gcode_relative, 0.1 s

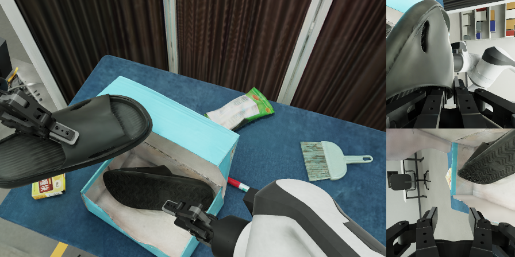R 286 106 227, 12 88 -47, -4 -46 -88, 42. L 272 284 407, 12 -91 -39, -3 -40 92, 8. Camera 109 -9 859, 48 23 -84, 43 -90 0

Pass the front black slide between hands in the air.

T1 G91 G1 X2.4 Y6.4 Z12.6 A1.2 B-0.3 C-0.7 S60.0
T2 G91 G1 X11.9 Y1.0 Z3.7 A-1.5 B1.4 C2.1 S0.0
